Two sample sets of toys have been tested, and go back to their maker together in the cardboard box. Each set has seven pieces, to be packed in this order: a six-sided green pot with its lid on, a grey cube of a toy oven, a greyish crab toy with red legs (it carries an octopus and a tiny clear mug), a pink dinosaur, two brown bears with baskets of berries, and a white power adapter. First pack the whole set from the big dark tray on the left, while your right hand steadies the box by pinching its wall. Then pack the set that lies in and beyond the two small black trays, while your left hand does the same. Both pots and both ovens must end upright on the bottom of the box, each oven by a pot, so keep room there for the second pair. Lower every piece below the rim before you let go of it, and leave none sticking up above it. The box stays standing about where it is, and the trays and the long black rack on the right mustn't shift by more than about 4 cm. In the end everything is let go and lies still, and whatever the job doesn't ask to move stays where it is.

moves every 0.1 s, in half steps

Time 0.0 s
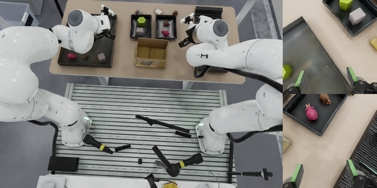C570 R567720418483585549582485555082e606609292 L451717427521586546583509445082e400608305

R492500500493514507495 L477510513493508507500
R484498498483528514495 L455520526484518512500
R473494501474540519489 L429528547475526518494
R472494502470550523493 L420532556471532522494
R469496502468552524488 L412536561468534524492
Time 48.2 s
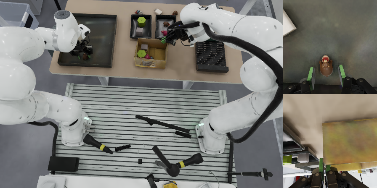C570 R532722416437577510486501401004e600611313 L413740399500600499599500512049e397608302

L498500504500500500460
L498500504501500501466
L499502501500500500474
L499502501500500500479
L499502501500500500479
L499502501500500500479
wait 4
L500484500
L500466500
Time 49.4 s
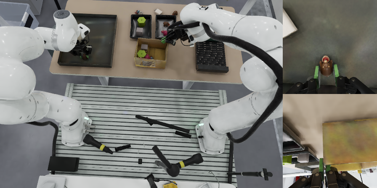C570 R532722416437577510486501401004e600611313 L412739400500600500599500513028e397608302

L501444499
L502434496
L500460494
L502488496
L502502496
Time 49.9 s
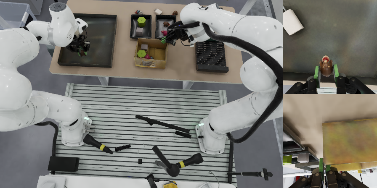C570 R532722416437577510486501401004e600611313 L412730400500600499599500513028e396609295

L503498500
L501494499
L501494499
L501496499
hold
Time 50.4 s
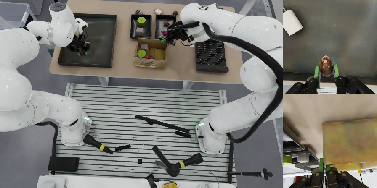C570 R532722416437577510486501401004e600611313 L412729400500600500599500513028e396609295

hold
hold
L534488504500504503490
L566478506500508503490
L607464512498512504490
L620460516498514504490
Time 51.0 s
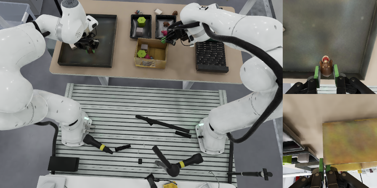C570 R532722416437577510486501401004e600611313 L429724401498600500600502505028e397609297

L631458520500514506490
L631458517500514506490
L625458517500514506490
L627458518497514506490
L631466520498514507490
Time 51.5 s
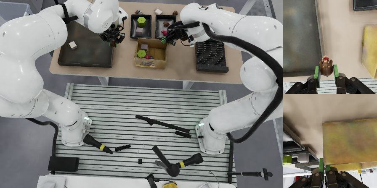C570 R532722416437577510486501401004e600611313 L464712405494600501599506491028e406609309

L632474521500514506490
L635488521501514507490
L632494521501514507490
L620504522500514506490
L603508519500512506490
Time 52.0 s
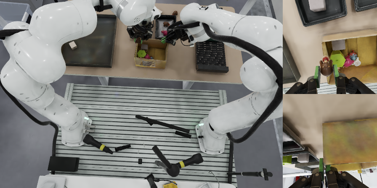C570 R532722416437577510486501401004e600611313 L498711408489599502597511477028e419613327

L560534515501506504490
L534558510
L507568507
L501558507
L498540504
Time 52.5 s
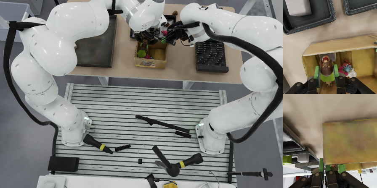C570 R532722416437577510486501401004e600611313 L505724409488599502596512476028e426618335

L500534503
L500518506500500500514
L500508506500502500508
L500500506501502501508
L500502503501500501508
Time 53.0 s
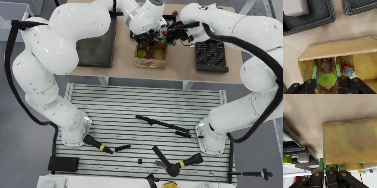C570 R532722416437577510486501401004e600611313 L505727410488599502596512475035e426618336

hold
hold
hold
hold
hold
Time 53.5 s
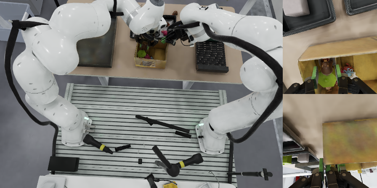C570 R532722416437577510486501401004e600611313 L505727410488599503596513475036e426618336

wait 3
L500466500
L501434501
L487420498499498499500
L477436496
L439476502497490497511
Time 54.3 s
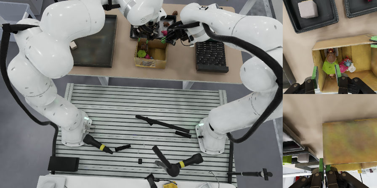C570 R532722416437577510486501401004e600611313 L501713411488599503597512478037e422615331

L409494506497482497511
L378502508499478496520
L371500509500476494513
L367508507500476494511
L367514510500476494500
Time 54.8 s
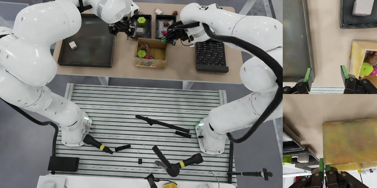C570 R532722416437577510486501401004e600611313 L469713415491600500600509500059e411610320

L371522509500476494500
L371524509500476494500
L371530509503476494500
L372534510503476494500
L374536509502476496500
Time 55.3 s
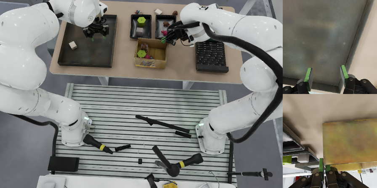C570 R532722416437577510486501401004e600611313 L434721418495600499597505525058e403608314

L375536510500476494500
L375534513502476496500
L374536512503476494500
L384534511502478496500
L391534512502478496500
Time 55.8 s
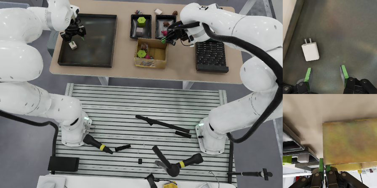C570 R532722416437577510486501401004e600611313 L403729421499600500589501545058e399609315

L425522510500484497500
L449516507500492497500
L483506502
L494502500
hold
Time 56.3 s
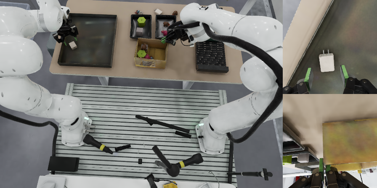C570 R532722416437577510486501401004e600611313 L391733423500600500586500552058e398609319

hold
hold
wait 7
L501524499501496499500
L503546497
L501552499
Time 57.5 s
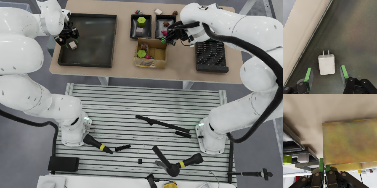C570 R532722416437577510486501401004e600611313 L391738422501600500585499553058e398609321

L503536503
L501512504500498500460
L501504501500498500460
L500502503500500500460
L500502503500500500468
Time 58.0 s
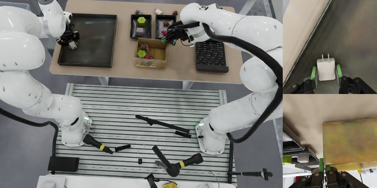C570 R532722416437577510486501401004e600611313 L391741422501600500584499554036e399610323

L499502501500500500477
L500502500499500501482
L500502500499500501482
L499502501499500501482
hold
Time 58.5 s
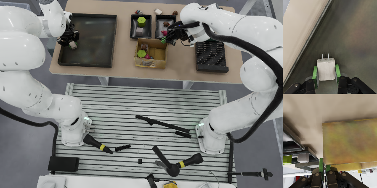C570 R532722416437577510486501401004e600611313 L391741422501600500584499554033e399610323

hold
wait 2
L500484500
L500466500
L500444500
L502434496
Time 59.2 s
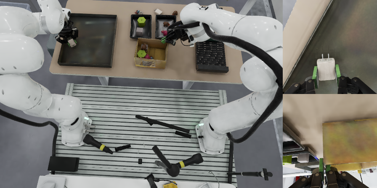C570 R532722416437577510486501401004e600611313 L391734423501600500584500554034e399609321

L500460494
L500486497
hold
hold
L500494500
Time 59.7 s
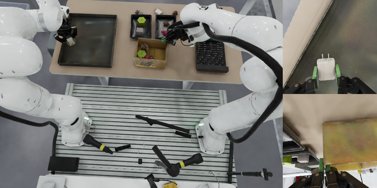C570 R532722416437577510486501401004e600611313 L391732422500600499584500554034e398609318

L500494500
L501496499
hold
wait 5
L530490494
L560482488
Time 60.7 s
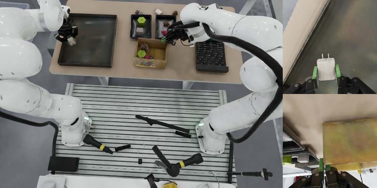C570 R532722416437577510486501401004e600611313 L393731422501600500584500554034e398609317

L600470478500502503490
L611468472
L621466471500502503490
L620466473500502503490
L621466474
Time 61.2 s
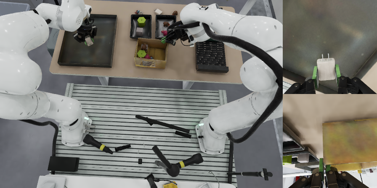C570 R532722416437577510486501401004e600611313 L426721414498600500586502552034e401608308

L624464474500500503490
L621466474
L624466474498502504490
L624472474
L627478477498502504490
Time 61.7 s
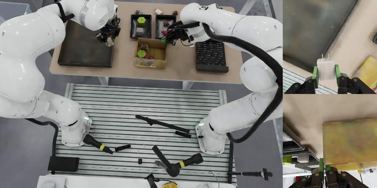C570 R532722416437577510486501401004e600611313 L459712407494600501586505550034e406608308

L627488477
L627490477
L627498477498502504490
L625502476
L611508481
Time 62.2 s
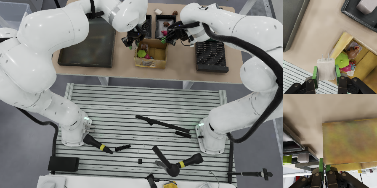C570 R532722416437577510486501401004e600611313 L492711399492600500587507549034e414610319

L588508486500500503490
L548532496
L528556498
L508564503
L504552502
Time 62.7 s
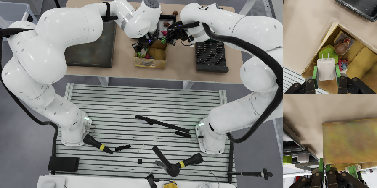C570 R532722416437577510486501401004e600611313 L502722397490600500587508549034e421613327

L501534501
L501530501
L503520503499500499514
L503508503500500500508
L504498502500500500508
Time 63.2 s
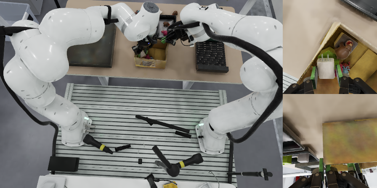C570 R532722416437577510486501401004e600611313 L502727398490600500587508549040e421614329

hold
hold
hold
hold
L503470500
L501436501
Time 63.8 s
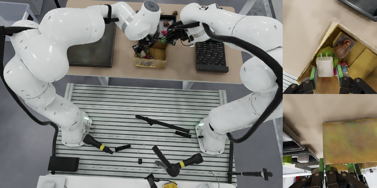C570 R532722416437577510486501401004e600611313 L502725398491600500587508549041e421614329

L496428496501506499500
L495448489503510497500
L498484489510528490500
L499496496516546485500
R500500500500500500527 L493502493522554482500
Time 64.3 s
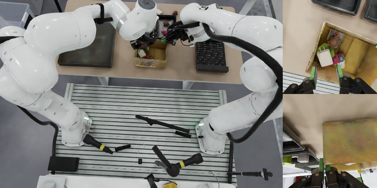C570 R532722416437577510486501401005e600611313 L502714397499599511597498525041e415610317

R500500500500500500527 L492502491522558479500
R500500500500500500524 L495502491522558479495
R500498500500500500515 L495502491522558479495
R504472504500500500506 L498502489522560479495
R507446507 L496502487522560479500
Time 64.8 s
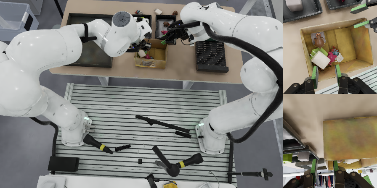C570 R532719417437577510486502401030e600611313 L502713394527593524592482467036e406608305

R501448516502480493513 L493504487522558479500
R492472521502460484513 L498502489520554481500
R494498522499474490510 L497502494513534488500
R485498533500470489519 L496500493513538488500
R476494533506450480517 L500498489520554484500
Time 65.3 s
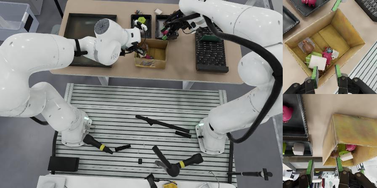C570 R531713420443582498511505401044e600612317 L501714392546586522571480432036e399608305

R462488555505440476529 L495502486522564477500
R464498561504442477520 L493504484525570477500e443506551
R471506554504442477511 L496500484528576474500e442508555
R467502553506442478500 L495502483529582473500e446512556
R466510551513442485500 L496502481531584471500e454512554
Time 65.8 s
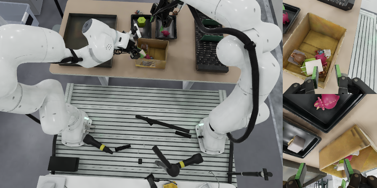C570 R522713433469593478563502422073e591626342 L500714390564576509530486406036e390609313

R469516551520442492500 L498502483529582470500e466512548
R470524550524442496500 L499500487525566474500e479508539
R470526547523442495500 L499498493518548481500e491506528
R469532549523442495500 L499498499507518490500
R470534550523442495500
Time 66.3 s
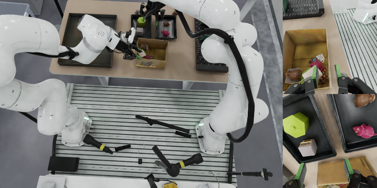C570 R513720447487598487596510475073e581639354 L499714387575565489486500401036e385611320

R470532550524444496500
R469532549524444496500
R469534549524442496500
R469534549523442495500
R470532547521448496500
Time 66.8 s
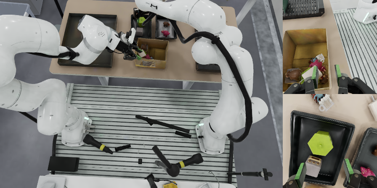C570 R505728460493600504595505530073e575649358 L500714387575565490486500401036e385611320

R472528543520452498500
R482520531514464498500
R489514521510476499500
R494506511504488499500
R498504504
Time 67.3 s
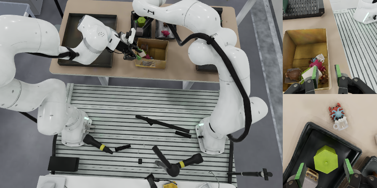C570 R501732466493599512585500553073e573653360 L499714387575565490486501401036e385611320

hold
hold
hold
R501516499499498501500 L513516496
R503532497500496503500 L523532492497498500500
R503534500 L521542496
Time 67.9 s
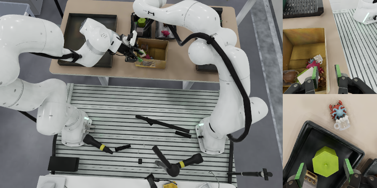C570 R501735466492599512584500554073e573654360 L501717386576564489487499401036e388610321

R501524499 L511532503
R500506497500500500465 L503512506501500499464
R499502499500500500465 L501502501500502500464
R500500500500500500468 L501500501500500500467
R501500501500500500478 L501500501499500501475
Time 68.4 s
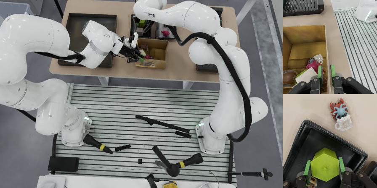C570 R501738466492599512584501554050e574654360 L503721386576565490487500401012e393610322

R501500501500500500487 L500500500500500500484
R503502500500500500489 L501500501500500500492
R500500500500500500489
R500500500500500500489
hold
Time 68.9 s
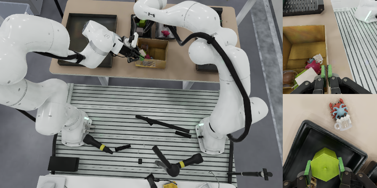C570 R502738466492599512584501554049e574653360 L503721386576565490487500401003e393610322

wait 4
R500484500
R500466500
R501446499
R500440497
R499466499
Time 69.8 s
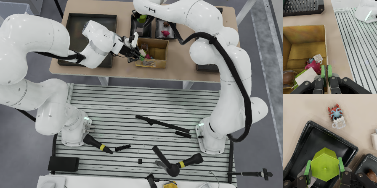C570 R502728466492599512584500554049e574651359 L503721386576565490487500401003e393610322

R499492499
R499506499
hold
hold
hold
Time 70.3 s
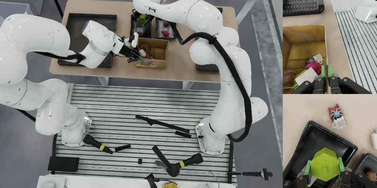C570 R502727466492599512584500554049e575650358 L503721386576565490487500401003e393610322

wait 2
R509488472496490501490
R522474444493480501490
R540456411490470501490
R544450395490464501490
R546454385490462501490
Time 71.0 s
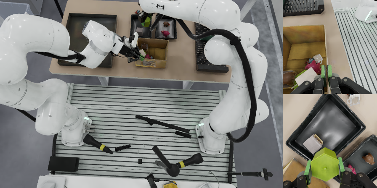C570 R509718447490599502568505573049e584633348 L503721386576565490487500401003e393610322

R546452388490460501490
R549456385489460502490
R549460385489460502490
R550474381489460500490
R548480378489460500490
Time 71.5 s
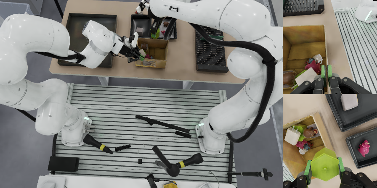C570 R522708416491599488535515592049e593617327 L503721386576565490487500401003e393610322

R544490387490464498490
R544498398492468497490
R532504426494476497490
R520504451496484498490
R510502482499494501490
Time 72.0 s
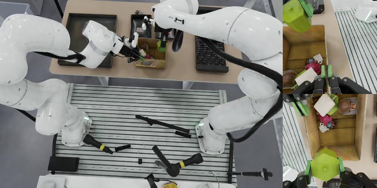C570 R530707396497598480514520597049e595611311 L503721386576565490487500401003e393610322

R503502494
hold
hold
hold
R491524505501496499490
R483546511501494499490
